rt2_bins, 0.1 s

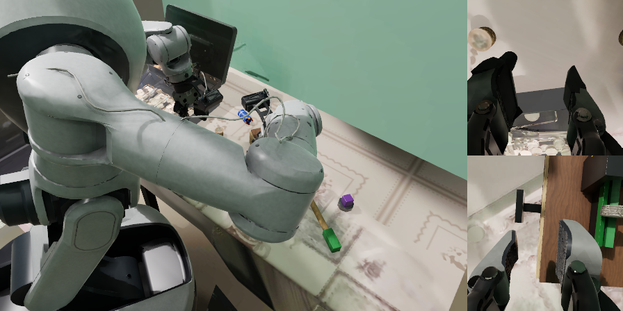R 397 -42 134, 4 61 -79, 100 0 6, 33. L 249 143 100, 14 -27 -95, -92 -39 -2, 38. Camera 70 -662 844, 24 63 -74, 93 -36 0

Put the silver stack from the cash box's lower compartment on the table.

0 116 127 126 106 126 132 182 125 145 122 135 132 135 173
